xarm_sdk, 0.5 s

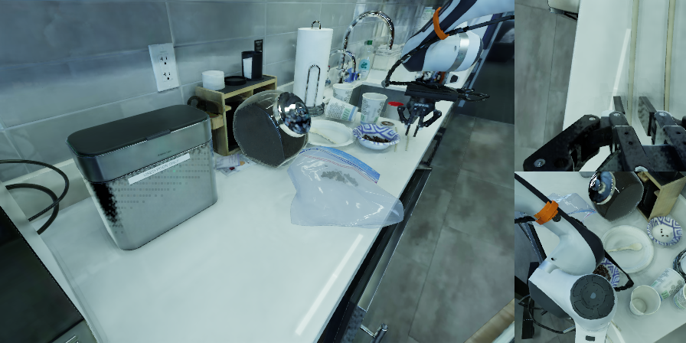R 570 -307 24, -2 1 -100, 84 54 -1, 22. Camera 89 559 400, 74 -38 -55, -46 -89 0
arm.set_servo_cartesian([569.5, -306.8, 24.2, -179.1, -1.2, 122.9])
arm.set_gripper_position(210)

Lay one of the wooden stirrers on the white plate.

arm.set_servo_cartesian([572.3, -305.2, 9.4, -180.0, -0.2, 123.7])
arm.set_gripper_position(215)
